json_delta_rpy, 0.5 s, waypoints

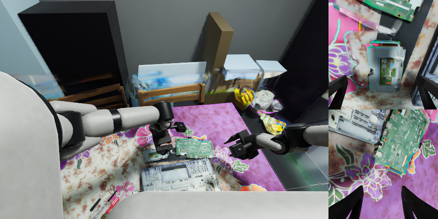R 419 -211 94, 22 53 -82, 82 36 45, 49. L 453 77 70, 0 0 -100, -95 -32 0, 90. Base. Camera 66 58 695, 69 0 -72, 0 -100 0

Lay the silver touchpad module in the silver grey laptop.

{"right": {"position": {"x": -0.2, "y": 0.1, "z": -0.2}, "rotation": {"roll": 0.0, "pitch": 0.1, "yaw": 0.0}, "grip": 0.55}, "left": {"position": {"x": -7.7, "y": -2.9, "z": -2.4}, "rotation": {"roll": -0.6, "pitch": 1.6, "yaw": -0.1}}, "base": {"forward": 0.4, "left": 0.0, "turn_left": 0.0}}
